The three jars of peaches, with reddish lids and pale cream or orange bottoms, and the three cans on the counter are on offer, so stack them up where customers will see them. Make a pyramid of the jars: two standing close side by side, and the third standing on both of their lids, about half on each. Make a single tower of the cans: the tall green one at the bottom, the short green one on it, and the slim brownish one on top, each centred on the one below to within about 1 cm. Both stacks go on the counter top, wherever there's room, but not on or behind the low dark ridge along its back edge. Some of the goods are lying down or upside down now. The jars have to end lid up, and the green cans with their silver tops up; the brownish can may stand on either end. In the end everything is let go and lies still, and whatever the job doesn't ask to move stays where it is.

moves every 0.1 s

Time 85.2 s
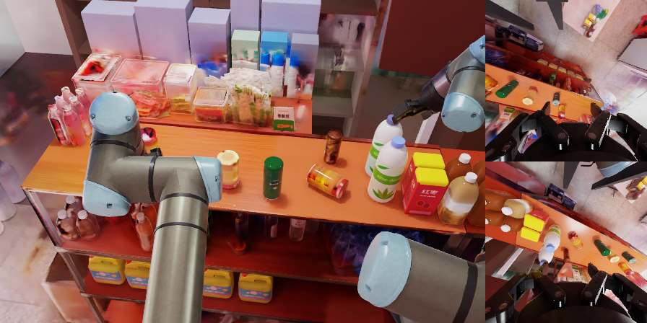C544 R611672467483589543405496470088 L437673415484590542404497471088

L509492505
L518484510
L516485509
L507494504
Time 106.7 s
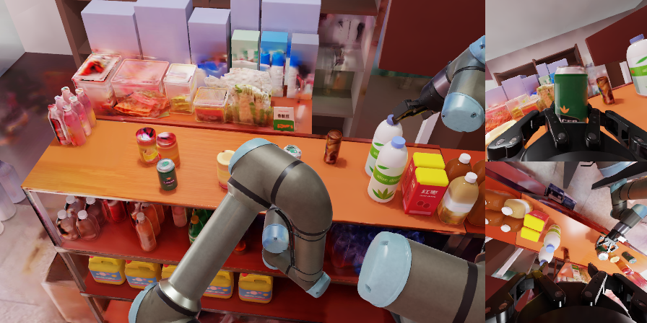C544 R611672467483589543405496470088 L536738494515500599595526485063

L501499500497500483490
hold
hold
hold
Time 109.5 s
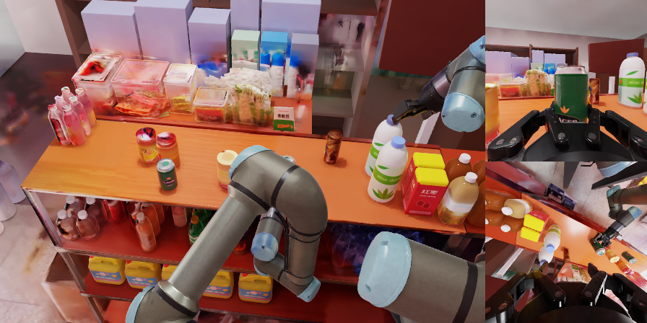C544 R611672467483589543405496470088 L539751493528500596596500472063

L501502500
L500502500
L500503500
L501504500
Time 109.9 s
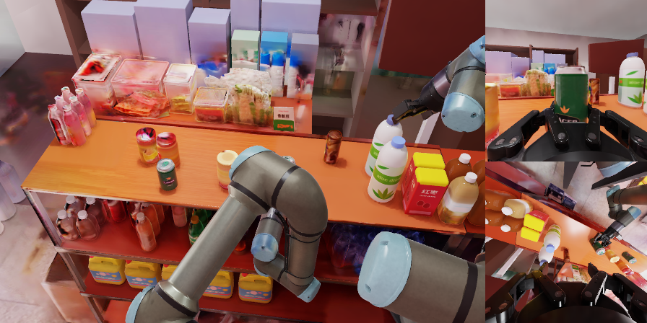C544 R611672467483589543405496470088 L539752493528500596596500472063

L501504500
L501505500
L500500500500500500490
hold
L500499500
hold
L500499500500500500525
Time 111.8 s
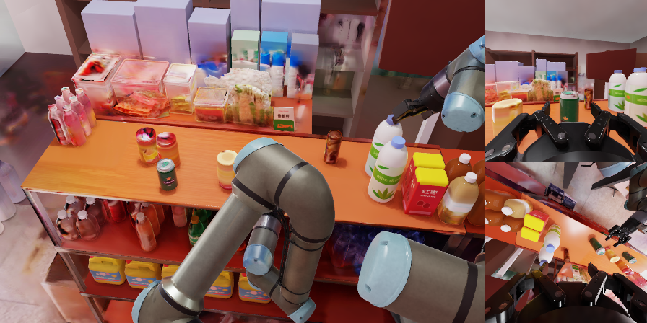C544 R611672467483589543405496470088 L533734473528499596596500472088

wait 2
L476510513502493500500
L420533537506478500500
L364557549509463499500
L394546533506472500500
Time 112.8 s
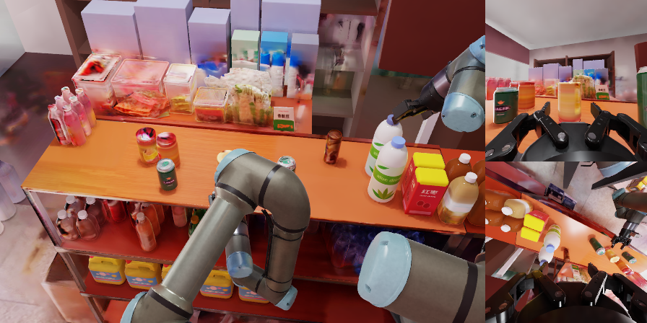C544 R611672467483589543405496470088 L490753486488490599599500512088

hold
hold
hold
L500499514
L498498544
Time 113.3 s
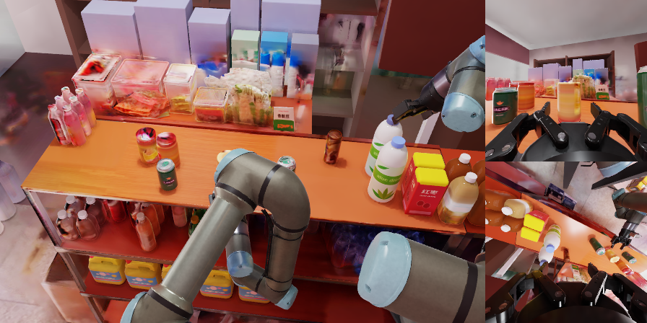C544 R611672467483589543405496470088 L491752489489490599599501512088

L494493572
L491491568
L493493538
L497498511
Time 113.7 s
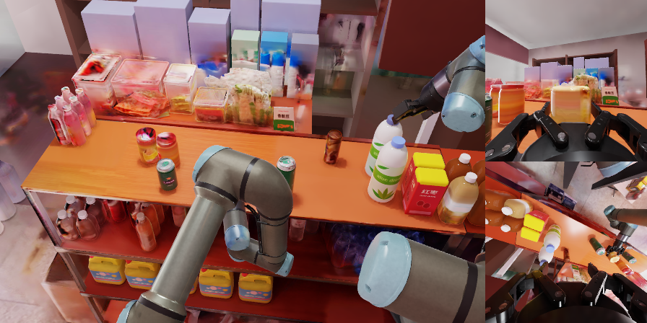C544 R611672467483589543405496470088 L488750508488490599599501512088

hold
hold
hold
L500499500500500500460
L500499500500500500460
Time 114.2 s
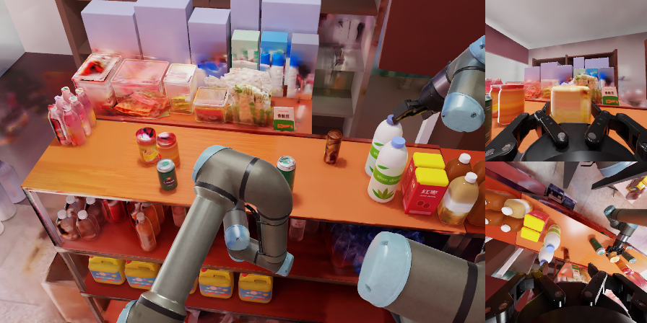C544 R611672467483589543405496470088 L488750508488490599599500512080

L500499500500500500460
L500500500500501500460
L500499500500501500460
L500499500500500500460
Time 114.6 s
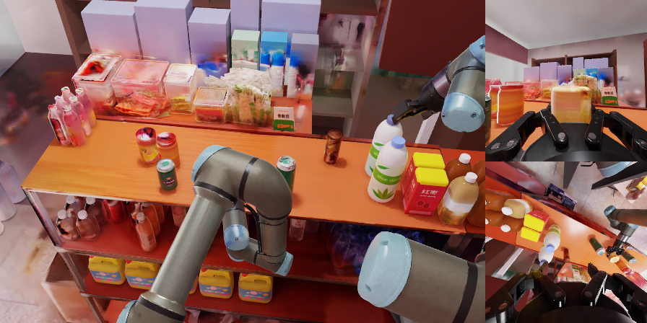C544 R611672467483589543405496470088 L488750508489490599599500511073

L500487500
L500475500
L489456504499499505490
L478448509498497511490
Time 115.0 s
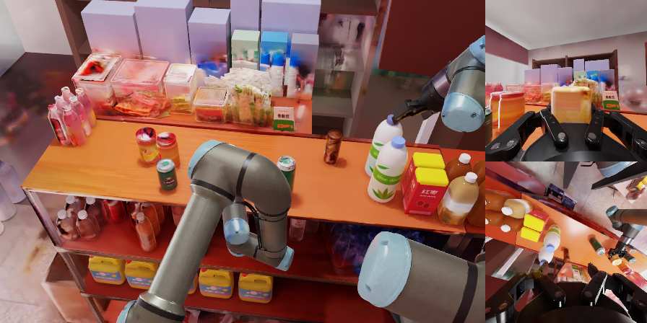C544 R611672467483589543405496470088 L486740509488490599599504513073

L468440512496494517490
L468441512496493518490
L468441511495493519490
L468442512495494519490
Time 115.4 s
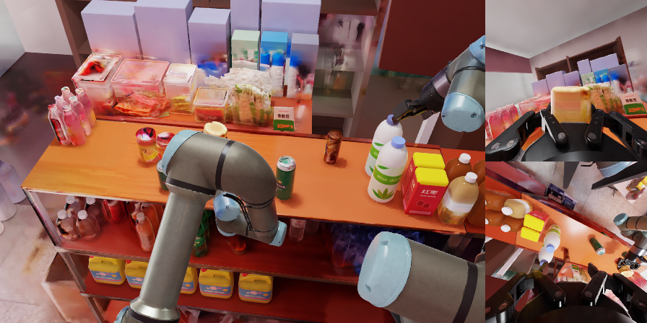C544 R611672467483589543405496470088 L475720514482493598594527520073

L471446511494494520490
L473451510495494519490
L484470506492495534490
L493486502489496548490
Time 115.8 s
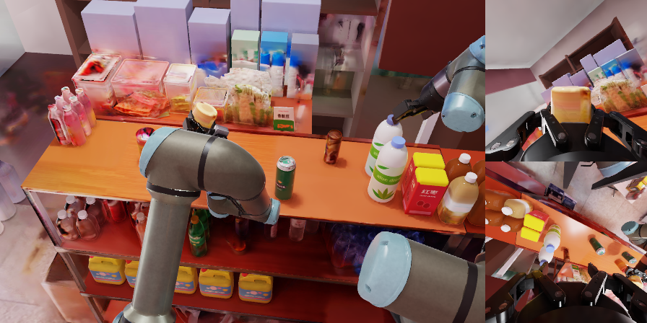C544 R611672467483589543405496470088 L467705517477495597578558522073

L500499500486497560490
L500499500486497560490
L500499500487497560490
L500500500487497560490
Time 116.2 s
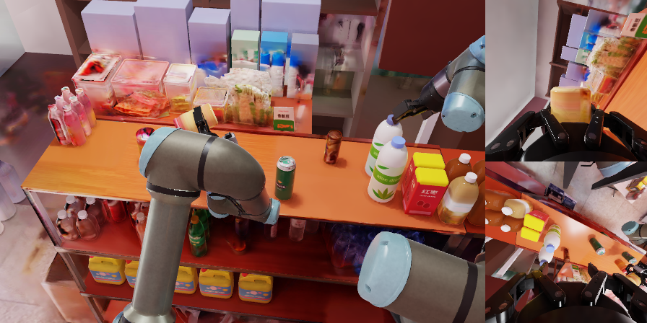C544 R611672467483589543405496470088 L467705516477495597515598509073

L500500500487497559490
L500500501486496559490
L500500500486496559490
L500500500486497560490
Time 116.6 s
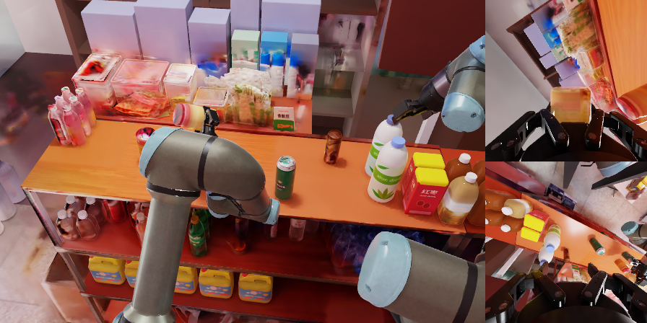C544 R611672467483589543405496470088 L467705516476495597444583491073

L500500500491498539490
L500499500496500517490
hold
hold
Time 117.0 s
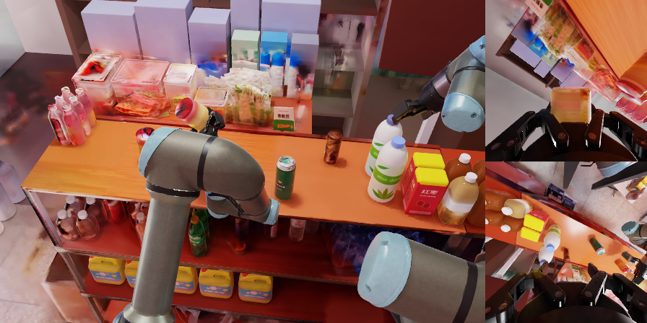C544 R611672467483589543405496470088 L467705516477495597426566486073

hold
hold
L493503505499497502490
L476512517495490508490
L451525532488480516490
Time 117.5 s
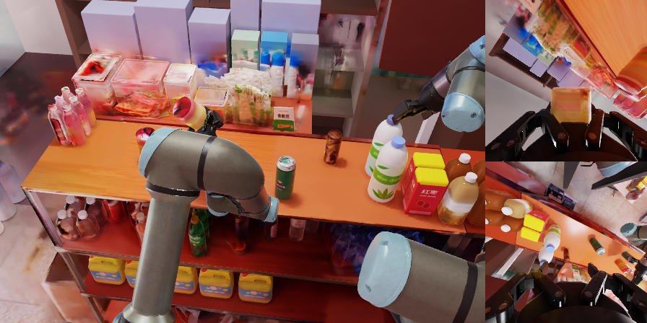C544 R611672467483589543405496470088 L462707520470497595424561478073

L429536540481473523490
L416540538475469526490
L412539530472468527490
L418533520472470525490
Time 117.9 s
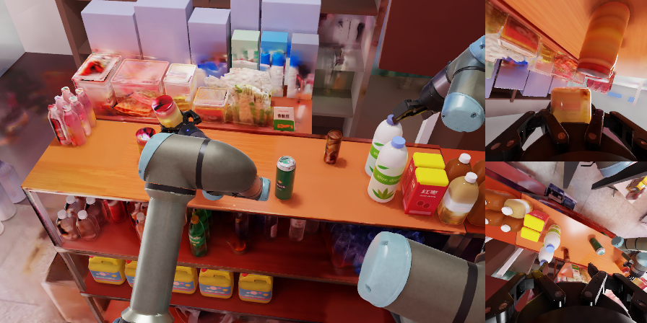C544 R611672467483589543405496470088 L433720532436508577427524436073

L434526511476476520490
L457517504484485513490
L481509501492493506490
L495503500498498502490
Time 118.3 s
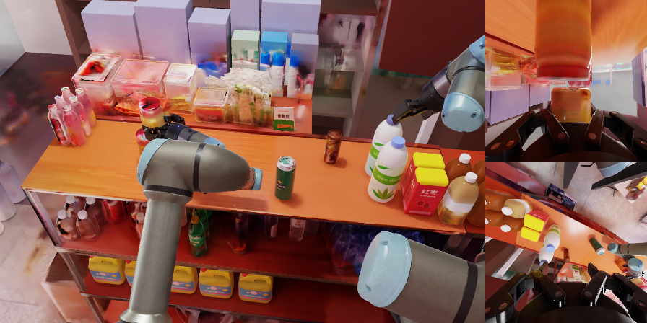C544 R611672467483589543405496470088 L418725534422510562438500422073

hold
hold
hold
L501502500
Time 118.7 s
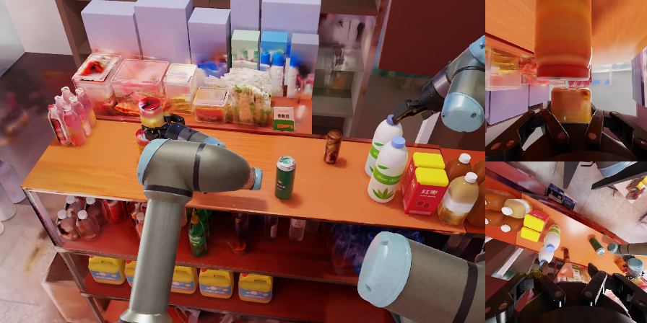C544 R611672467483589543405496470088 L418725534422510562438500422073

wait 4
L500501500
L500502500
L500503500
L500503500
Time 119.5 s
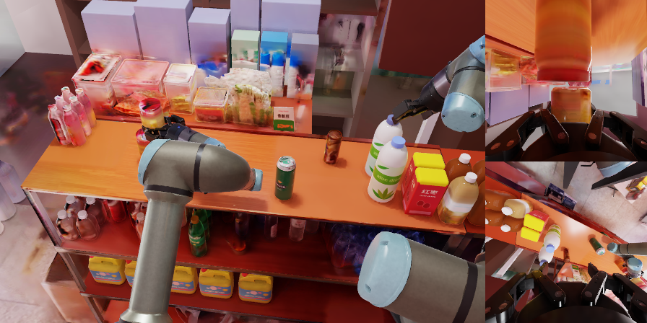C544 R611672467483589543405496470088 L419726534422510562438500422073

L500503500
L500502501
L500502501
L500502500
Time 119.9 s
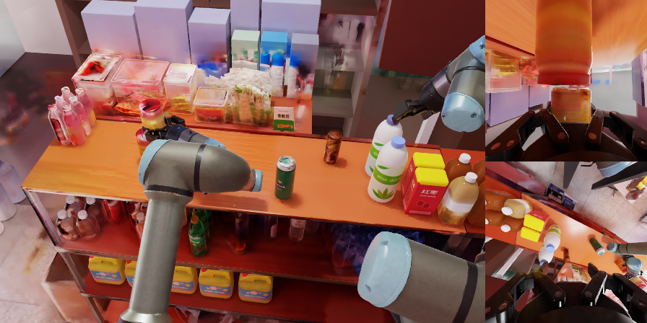C544 R611672467483589543405496470088 L419727534422510562438500422073

L500503500
L500502500
L500503500
L500502500
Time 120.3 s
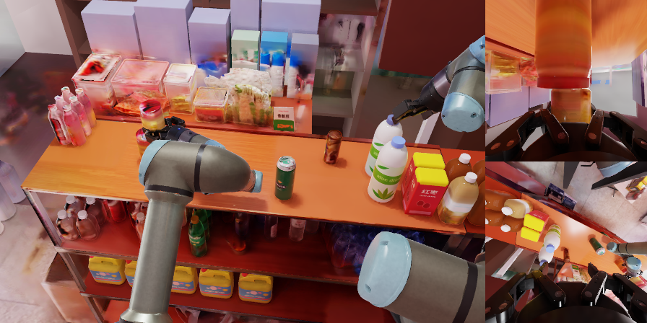C544 R611672467483589543405496470088 L419728534422510562438500422073

L500503500
L500503500
L500502500
L500502500
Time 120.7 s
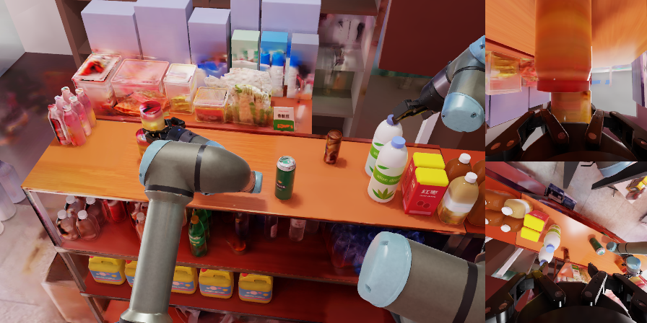C544 R611672467483589543405496470088 L419729534422510562438500422073

L500503501
L500504501
L500500500
hold
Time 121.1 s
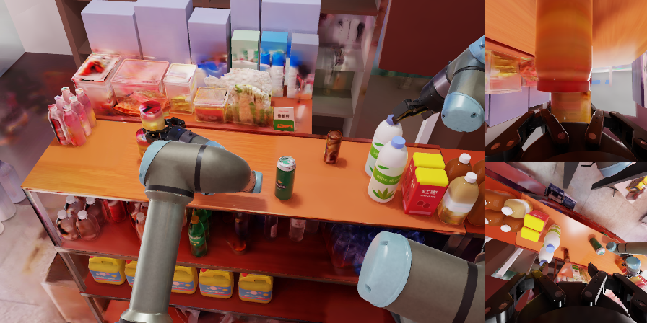C544 R611672467483589543405496470088 L418729534422510562438500422073

hold
hold
hold
L500500501500500500515
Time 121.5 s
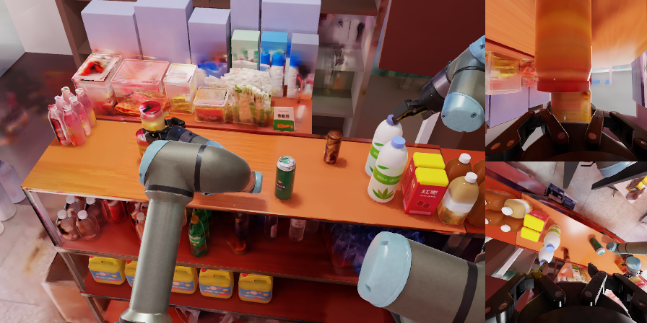C544 R611672467483589543405496470088 L419729534422510562438500422073

L500500501500500500515
L500500501501500500515
L500501500501500500509
L508493493
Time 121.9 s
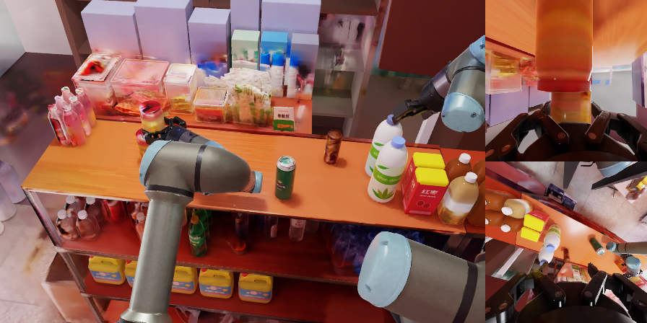C544 R611672467483589543405496470088 L419729534422510562438501422088

L516485487
L530470477497506497500
L537462472495513495500
L538461471493518493500
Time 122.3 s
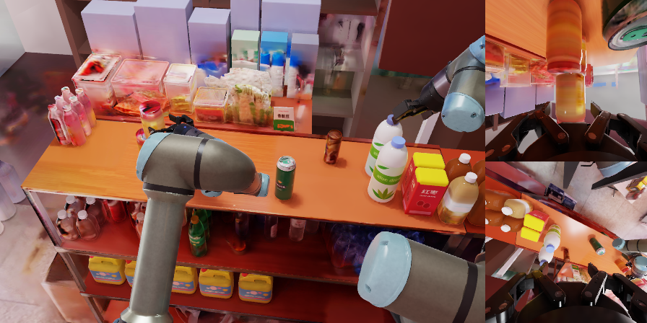C544 R611672467483589543405496470088 L429719526429516568431499428088

L535465474493518493500
L520479485496510495500
L510489493499504498500
hold
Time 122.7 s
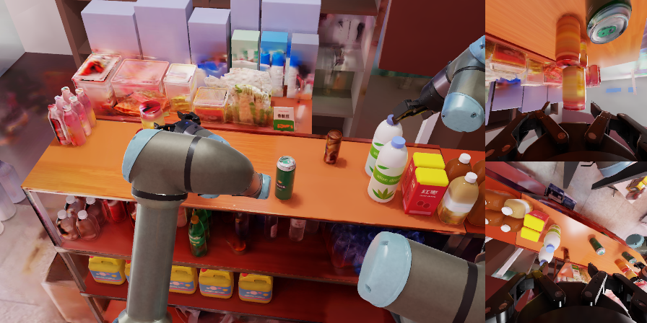C544 R611672467483589543405496470088 L436712521438522575423500437088

hold
L503510494500501500500
L510535478499501499500
L518563454498502499500
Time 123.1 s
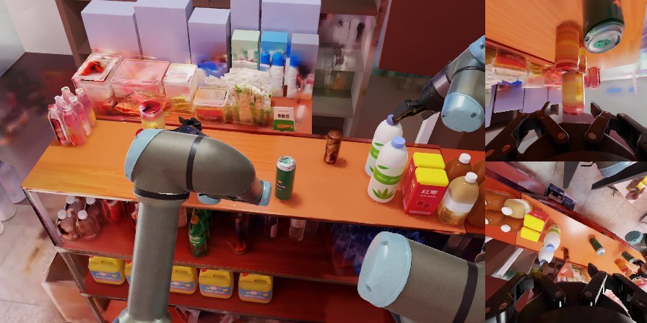C544 R611672467483589543405496470088 L438719516439523576422500438088

L521578433498503498500
L518573422498503499500
L511556427498503499500
L505533448
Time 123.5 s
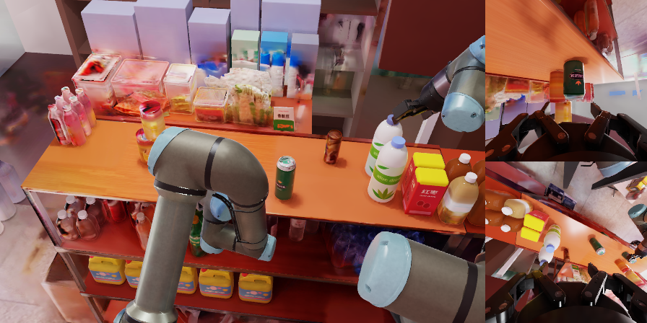C544 R611672467483589543405496470088 L444743491442526577420500440088

L501514475
L500503494
hold
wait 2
L494505512
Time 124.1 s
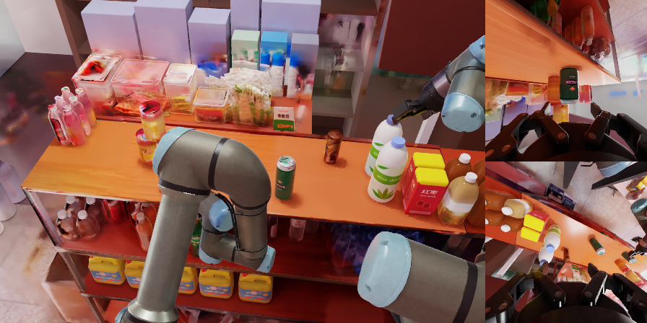C544 R611672467483589543405496470088 L444745487443526578420500441088

L477513537
L459520559
L457517554
L475509529
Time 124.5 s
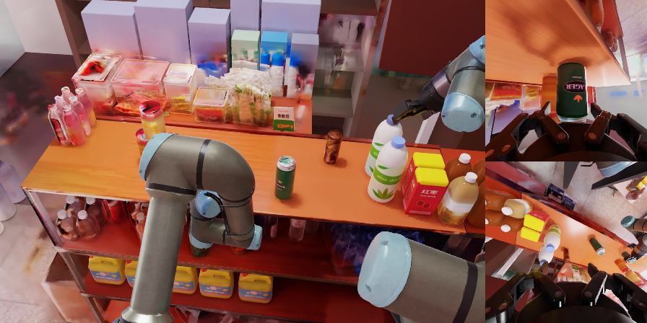C544 R611672467483589543405496470088 L432750504443526578420500441088

L492503508
L500501500
hold
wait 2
L500500500500500500460
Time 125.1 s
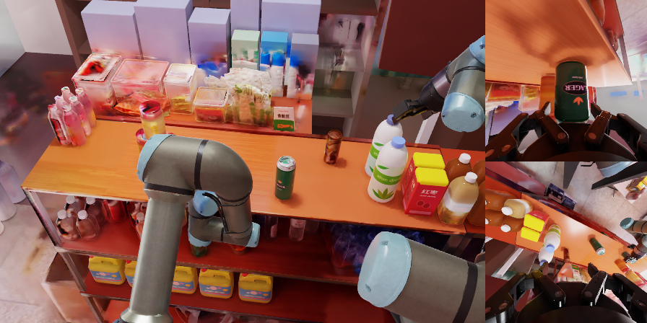C544 R611672467483589543405496470088 L431751505443526578420500441087

L500500500500500500460
L500499500500500500460
L500499500500500500460
L500498500500500500460
